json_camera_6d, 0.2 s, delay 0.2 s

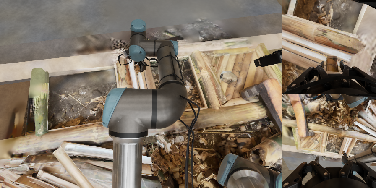R 400 -110 576, -16 3 99, -94 30 -16, 88. L -13 -166 1116, 0 49 87, -48 -76 43, 65. Camera 1041, 0 -49 -87
{"right": {"position": [0.400, -0.110, 0.576], "rotation": [0.304, 0.952, 0.019, -0.939, 0.303, -0.159], "gripper": 0.088}, "left": {"position": [-0.013, -0.166, 1.116], "rotation": [-0.875, 0.422, -0.236, -0.484, -0.764, 0.426], "gripper": 0.065}}

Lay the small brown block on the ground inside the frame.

{"right": {"position": [0.400, -0.110, 0.576], "rotation": [0.304, 0.952, 0.019, -0.939, 0.303, -0.159], "gripper": 0.088}, "left": {"position": [-0.014, -0.157, 1.130], "rotation": [-0.879, 0.416, -0.234, -0.478, -0.767, 0.429], "gripper": 0.025}}
